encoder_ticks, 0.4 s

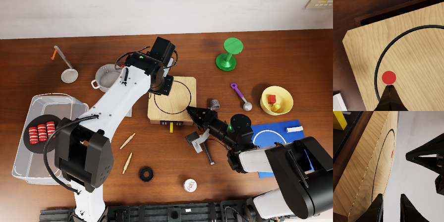R joints 15 98 17 67 -32 -106, 331 -69 110, 66 72 -21, 4 24 97, 18. L joints -27 118 102 -56 -3 -8, 419 37 127, 28 -11 -95, -34 -94 1, 0. Camera 67 26 796, 36 -1 -93, -4 -100 0
2213,3168,2238,2807,1687,847,18,1737,3390,3204,1411,2013,1955,0

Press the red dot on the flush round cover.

2213,3170,2239,2809,1687,847,18,1738,3389,3172,1445,2013,1956,0
